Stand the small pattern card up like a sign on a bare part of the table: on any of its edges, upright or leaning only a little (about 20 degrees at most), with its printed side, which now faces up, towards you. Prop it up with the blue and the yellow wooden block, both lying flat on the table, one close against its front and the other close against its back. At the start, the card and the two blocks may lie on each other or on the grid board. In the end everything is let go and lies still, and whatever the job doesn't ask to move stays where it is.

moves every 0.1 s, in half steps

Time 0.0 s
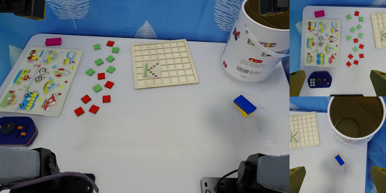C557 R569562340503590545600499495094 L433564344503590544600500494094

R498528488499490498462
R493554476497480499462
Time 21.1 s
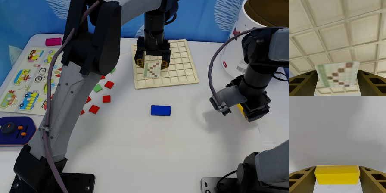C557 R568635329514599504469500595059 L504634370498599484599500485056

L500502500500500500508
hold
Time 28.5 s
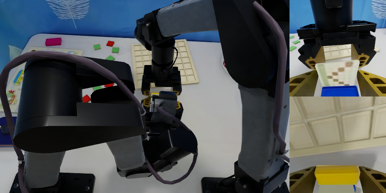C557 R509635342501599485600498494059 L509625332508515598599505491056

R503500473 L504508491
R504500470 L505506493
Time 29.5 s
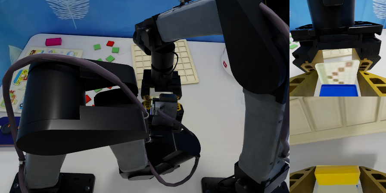C557 R509635338501599485600498495059 L509625331506514599600504493056

R504500495
R503500498
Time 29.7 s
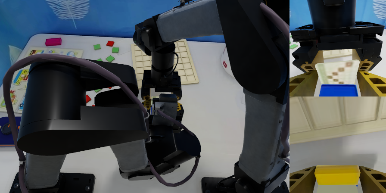C557 R509635337501599485600498495059 L509625331506514599600504494056

hold
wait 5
R500500500500500500530 L503502501498502501537
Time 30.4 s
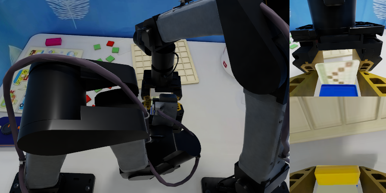C557 R509635337501599484600498495066 L509625331506514599600504493065

R500498500500500500530 L503502501498500501537
R500500500500500500515 L500500500500500500517
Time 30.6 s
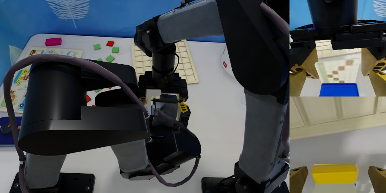C557 R509635336502599484600497495088 L509626331506515599600506493092

R500500500 L500500500500500500500
hold
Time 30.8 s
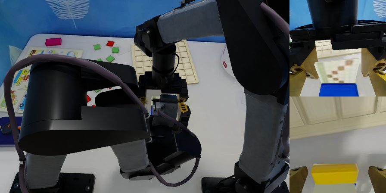C557 R509635336502599483600498495088 L509626331506515599600505493092

hold
hold
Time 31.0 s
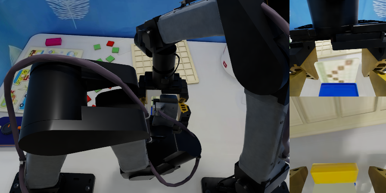C557 R509635336502599483600498495088 L509626331506515599600505493092

hold
R499494507 L499496494
R499488514 L498492488
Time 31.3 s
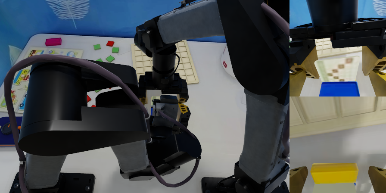C557 R509635336502599483600498495088 L509626331506516599600507493092

R496472525 L499482473496500498500
R496456537 L498468464494498490500
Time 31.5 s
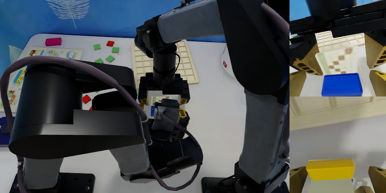C557 R510635334503598481600496495088 L508628329506518598599514492092

R493436557506500503500 L492442461490496478500
R495424565509500504500 L484428463488492467500
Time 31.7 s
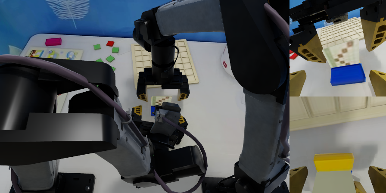C557 R510631335504598480600495496088 L506627325505523597597524490092

R512416562510502506500 L481412471486490455500
R525412560510502506500 L482412476484492452500
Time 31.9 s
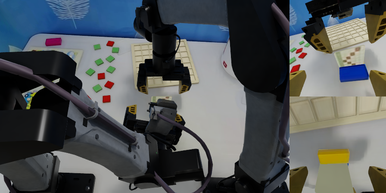C557 R511624338504598479600495496088 L503620322503527596597520491092

R529418550510500506500 L483428482484492456500
R522424547513500506500 L487442485486494467500
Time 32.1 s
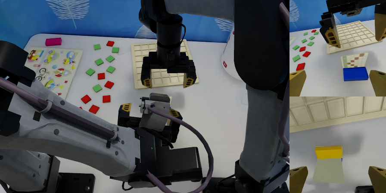C557 R513620340504597477600495496088 L501615320503530595599515492092

R512442541515500505500 L497464490491496473500
R505454536515500505500 L504476495494498478500
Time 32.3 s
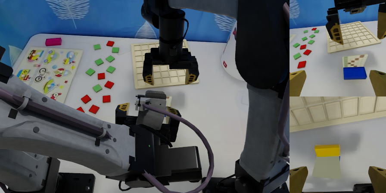C557 R514617341504597477600495496088 L500613319504533594599509493092

R503462533515500505500 L504482500498498485500
R502464531515502505500 L504482500500498488500
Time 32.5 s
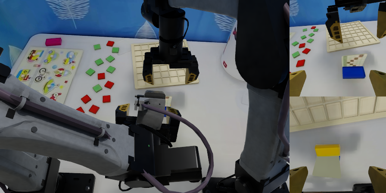C557 R514617341504597477600495497088 L500613319504534594599507493092

R502466531515502505500 L504480500501498490500
R502466531515502505500 L505480502501500490500
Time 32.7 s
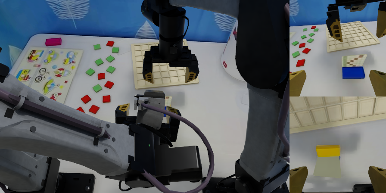C557 R514616342503598479600496496088 L500612319504534594600506493092

R502470524512502505500 L503482501502500492500
R502478515508500502500 L501490502
